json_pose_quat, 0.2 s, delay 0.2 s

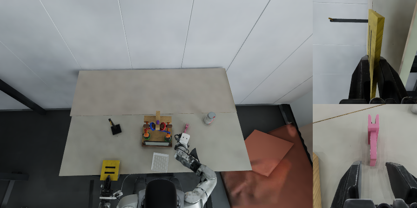R 375 -157 37, 81 -28 -51, -33 -94 -1, 29. L 112 291 42, 100 1 -2, -2 -1 -100, 5. Camera 78 22 1104, 44 1 -90, 3 -100 1
{"right": {"position": [0.375, -0.157, 0.037], "rotation": [0.078, 0.857, -0.147, 0.488], "gripper": 0.029}, "left": {"position": [0.112, 0.291, 0.042], "rotation": [0.495, -0.509, 0.499, -0.497], "gripper": 0.005}}

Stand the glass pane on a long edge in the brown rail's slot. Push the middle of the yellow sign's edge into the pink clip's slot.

{"right": {"position": [0.389, -0.163, 0.023], "rotation": [0.091, 0.854, -0.160, 0.487], "gripper": 0.030}, "left": {"rotation": [0.495, -0.509, 0.498, -0.497], "gripper": 0.000}}
